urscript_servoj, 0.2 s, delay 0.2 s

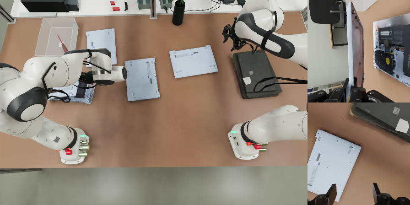R joints 25 -16 -10 -129 -2 113 76, 452 -405 341, 0 0 -100, -85 -52 0, 62. L joints -28 4 -17 -143 48 91 -62, 337 486 208, 8 91 -41, -8 -40 -91, 9. Camera -151 20 1221, 31 0 -95, -3 -100 -1
servoj([0.4371, -0.2800, -0.1705, -2.2524, -0.0294, 1.9711, 1.3243]) # right
rq_move(76) # right
servoj([-0.4857, 0.0680, -0.3041, -2.5042, 0.8317, 1.5807, -1.0746]) # left
rq_move(230) # left

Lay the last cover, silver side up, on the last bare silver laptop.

rq_move(77) # right
servoj([-0.5321, 0.3746, -0.2952, -2.3904, 0.9392, 1.5057, -1.2931]) # left
rq_move(255) # left
